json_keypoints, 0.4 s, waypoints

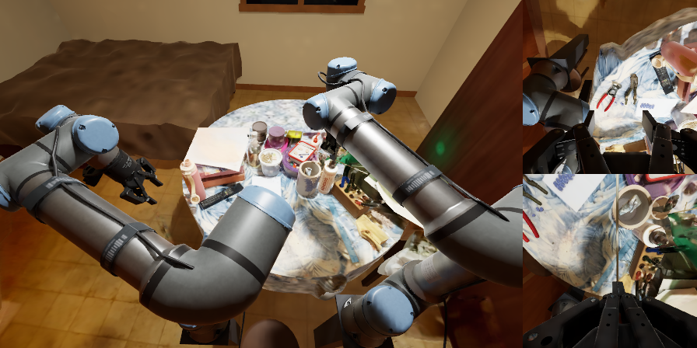R 452 -169 345, -12 -12 -98, 71 -71 0, 2. L 279 412 352, 1 -38 -92, 100 4 0, 63. Camera -125 64 937, 64 3 -77, 3 -100 -2
{"right": {"points": [466.8, -154.0, 463.6, 444.8, -161.4, 345.3, 460.1, -176.6, 345.4]}, "left": {"points": [277.9, 458.1, 462.5, 321.0, 413.8, 351.6, 238.0, 410.5, 351.7]}}

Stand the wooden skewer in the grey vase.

{"right": {"points": [503.4, -96.1, 445.6, 471.0, -155.5, 346.0, 488.1, -165.9, 348.7]}, "left": {"points": [278.0, 458.1, 462.7, 320.9, 413.8, 351.8, 238.3, 410.6, 351.9]}}
